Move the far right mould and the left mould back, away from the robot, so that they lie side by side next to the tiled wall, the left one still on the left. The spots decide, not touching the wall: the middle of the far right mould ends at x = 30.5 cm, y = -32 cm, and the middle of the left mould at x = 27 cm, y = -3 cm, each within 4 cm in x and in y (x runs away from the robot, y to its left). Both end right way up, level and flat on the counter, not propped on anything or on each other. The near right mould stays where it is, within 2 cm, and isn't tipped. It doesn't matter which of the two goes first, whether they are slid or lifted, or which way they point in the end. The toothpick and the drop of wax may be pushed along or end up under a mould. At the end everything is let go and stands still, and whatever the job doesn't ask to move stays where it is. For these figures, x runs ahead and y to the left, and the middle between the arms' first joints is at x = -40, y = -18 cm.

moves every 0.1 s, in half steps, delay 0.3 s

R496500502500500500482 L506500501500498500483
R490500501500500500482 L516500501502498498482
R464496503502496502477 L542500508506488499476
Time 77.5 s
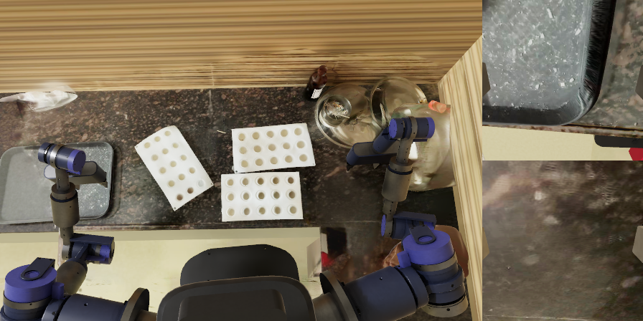C570 R600808356500600498600500509090e614792301 L363804338498600500600502508090e361792283

R441494507504494504481 L565502512508478497480
R409494512507492509476 L593508518512470495476
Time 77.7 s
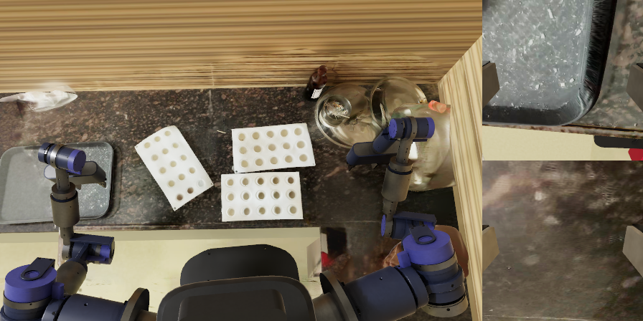C570 R599808356500600498600500508076e613792301 L363804338498600500600502509076e362792283

R384492516509490509480e443500511 L613512522514462495480
R372490517509488509476e439498513 L621522520514462495476
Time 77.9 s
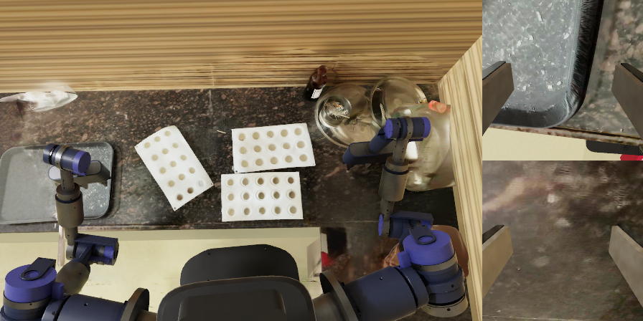C570 R593807357498600500599502511056e609793301 L370805340499600504598501518056e368793282

R370490519511488511481 L619528520514464495480
R366492519511488511476 L599528515512470495475
